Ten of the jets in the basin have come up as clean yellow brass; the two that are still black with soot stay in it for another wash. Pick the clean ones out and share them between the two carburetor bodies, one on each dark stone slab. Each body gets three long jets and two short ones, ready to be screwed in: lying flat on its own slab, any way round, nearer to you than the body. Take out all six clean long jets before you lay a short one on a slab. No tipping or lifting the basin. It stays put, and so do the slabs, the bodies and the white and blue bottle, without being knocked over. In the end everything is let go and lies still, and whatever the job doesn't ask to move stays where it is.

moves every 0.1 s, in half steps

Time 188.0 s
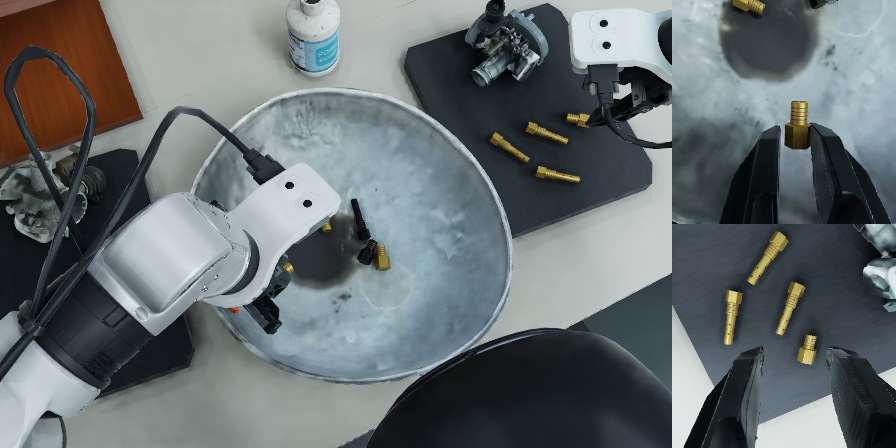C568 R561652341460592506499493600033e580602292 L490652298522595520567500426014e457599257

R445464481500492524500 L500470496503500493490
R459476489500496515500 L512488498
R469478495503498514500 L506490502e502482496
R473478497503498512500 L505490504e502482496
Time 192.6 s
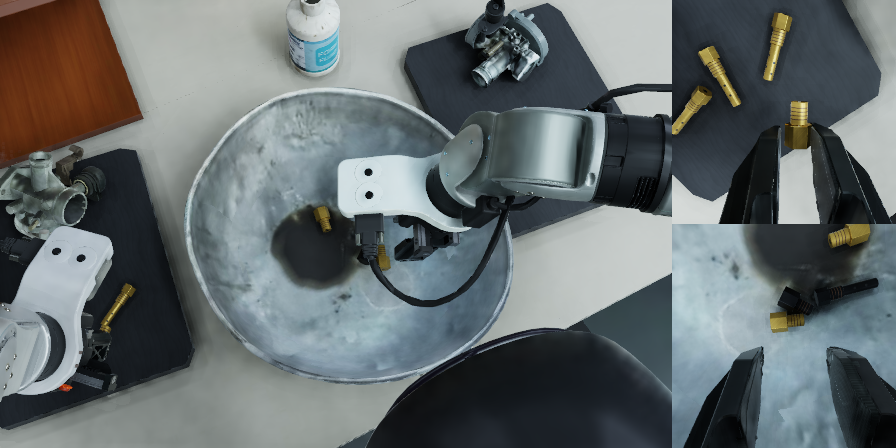C568 R517661310466594498498501600033e569604297 L452658284508597523596499471014e446597235

R499502497 L497508497
L497506497
L497506497
L497506497
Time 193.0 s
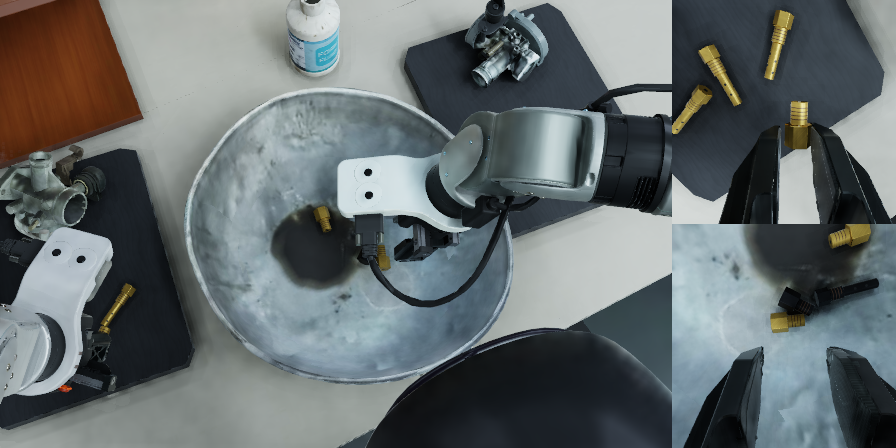C568 R517661310466594498498501600033e568604297 L452659284507597522596499471014e446598235

L499504497
hold
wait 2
R496514500500496500500 L496508498498498499490
R493528501501494498500 L494516498498494499490
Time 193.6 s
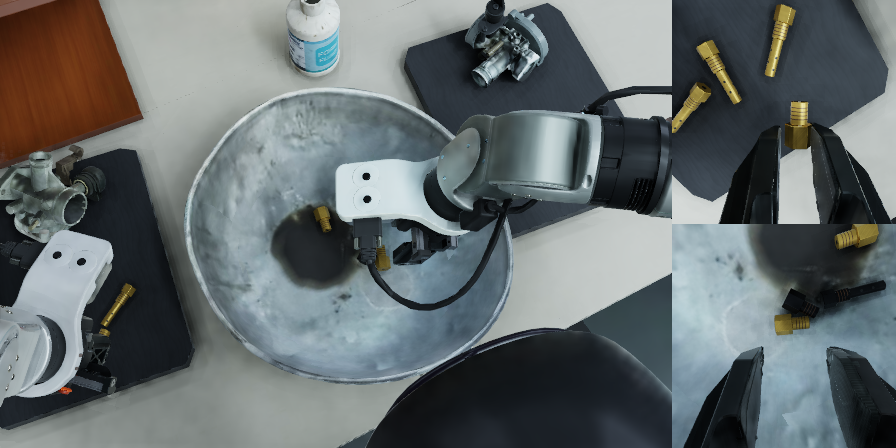C568 R516663309466594497496502600033e568605298 L451660284507597521596499472014e446598235

R491536505501492498500 L490522498498492499490
R494538508501492498500 L491524501500492500490
R492536508 L495524502500494500490
R491534505 L499522502499494497490
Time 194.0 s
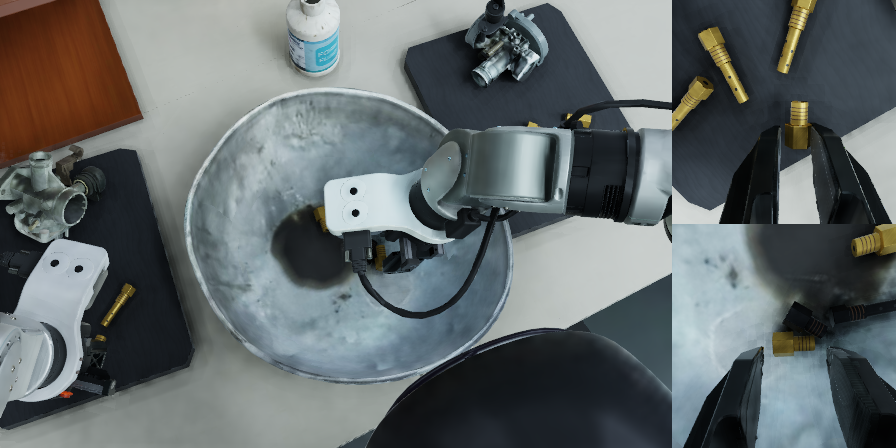C568 R514669309467594495492503600033e566608298 L449665284505598521597500475014e446600236

R496524505 L501516503499494497490
R499516506 L501514503499494497490
R501508507 L502510501
R500506504 L503508499
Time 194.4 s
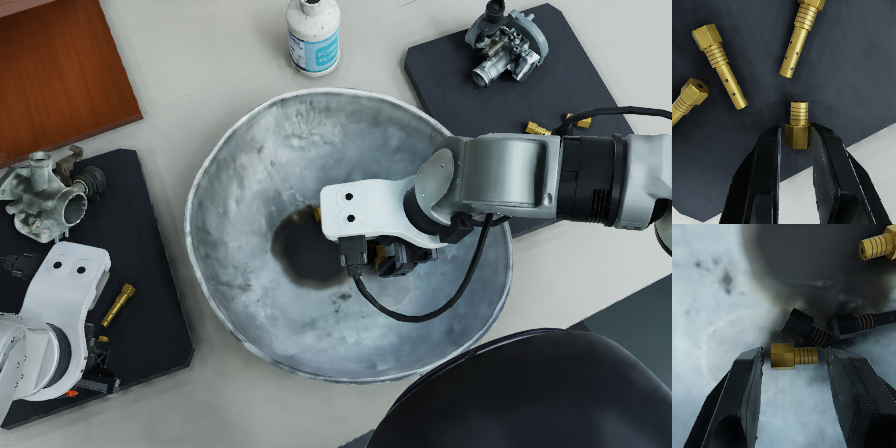C568 R513671309466594495492502600033e565610298 L449667284505598520597500477014e446602237

R503504503503500499467 L503504499501498498515
R504504502503500499467 L503502499501498498515
R504504500501500498477 L504500500501498498511
R504504502501500498477
